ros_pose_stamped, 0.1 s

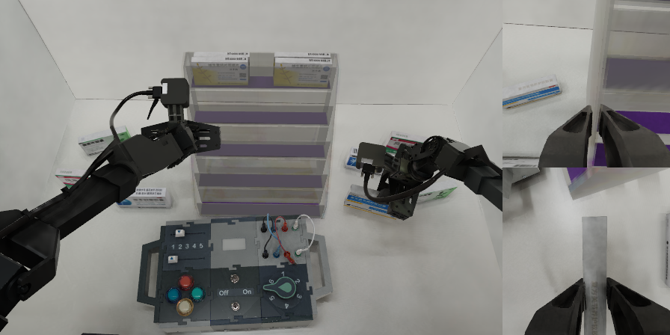R 365 -258 137, 7 23 -97, 96 -28 0, 17. L 468 154 209, 69 0 -73, 2 -100 1, 4. Camera 14 7 862, 49 2 -87, 3 -100 0
right_pose: {position: {x: 0.3649, y: -0.2584, z: 0.1374}, orientation: {x: -0.793, y: -0.597, z: -0.098, w: 0.071}}
right_gripper: {position: 0.0169}
left_pose: {position: {x: 0.4679, y: 0.1543, z: 0.2091}, orientation: {x: 0.929, y: 0.009, z: 0.371, w: 0.002}}
left_gripper: {position: 0.0039}

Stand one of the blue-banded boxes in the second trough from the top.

right_pose: {position: {x: 0.3731, y: -0.2418, z: 0.2008}, orientation: {x: -0.768, y: -0.630, z: -0.077, w: 0.082}}
right_gripper: {position: 0.0119}
left_pose: {position: {x: 0.4680, y: 0.1542, z: 0.2091}, orientation: {x: 0.929, y: 0.009, z: 0.371, w: 0.002}}
left_gripper: {position: 0.0000}
